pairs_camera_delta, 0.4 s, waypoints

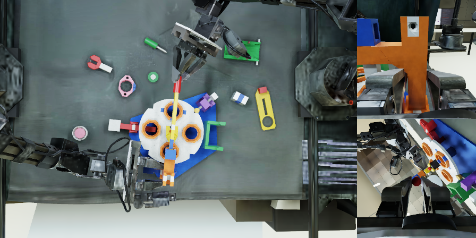R 0 -93 702, -42 89 20, 56 8 82, 16. L -31 139 754, 99 13 6, -13 99 -4, 24. Camera 852, 6 -3 -100

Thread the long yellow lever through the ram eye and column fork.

R: position x=-1 y=+7 z=-1 rotation rx=+0.0 ry=-0.5 rz=-0.3 grip=-16 | L: position x=+0 y=+1 z=+0 rotation rx=+0.2 ry=+0.0 rz=+0.1 grip=-24
